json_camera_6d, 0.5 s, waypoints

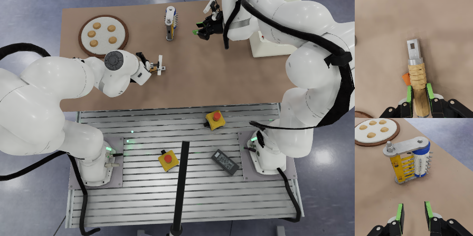R 94 -420 1155, -71 -13 69, 42 -87 27, 40. L -150 -234 1177, 20 -11 97, 7 99 10, 29. Camera 1083, -1 -29 -96
{"right": {"position": [0.094, -0.420, 1.155], "rotation": [-0.565, -0.482, -0.670, 0.420, -0.866, 0.270], "gripper": 0.040}, "left": {"position": [-0.150, -0.234, 1.177], "rotation": [0.978, -0.044, -0.204, 0.065, 0.993, 0.096], "gripper": 0.029}}

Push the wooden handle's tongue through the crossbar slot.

{"right": {"position": [0.094, -0.420, 1.155], "rotation": [-0.565, -0.482, -0.670, 0.420, -0.867, 0.269], "gripper": 0.040}, "left": {"position": [-0.142, -0.251, 1.142], "rotation": [0.927, -0.249, -0.280, 0.238, 0.968, -0.074], "gripper": 0.000}}
